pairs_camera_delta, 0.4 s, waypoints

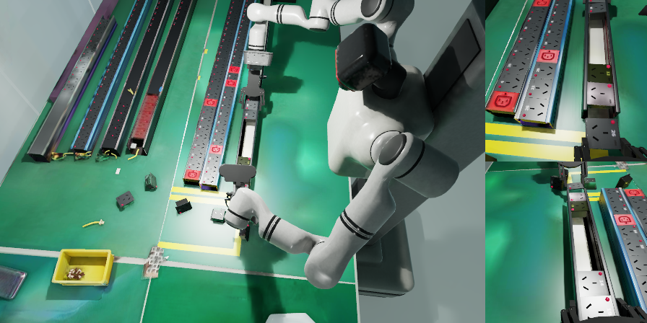R 34 -214 1225, -7 91 41, -99 -10 7, 61. L -7 110 1049, 0 -1 100, 100 5 0, 48. Camera 1014, 0 -51 -86

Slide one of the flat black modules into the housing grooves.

R: position x=+0 y=+0 z=+0 rotation rx=+0.0 ry=+0.1 rz=+0.0 grip=-40 | L: position x=+0 y=-4 z=+0 rotation rx=+0.4 ry=+1.2 rz=-0.7 grip=-44
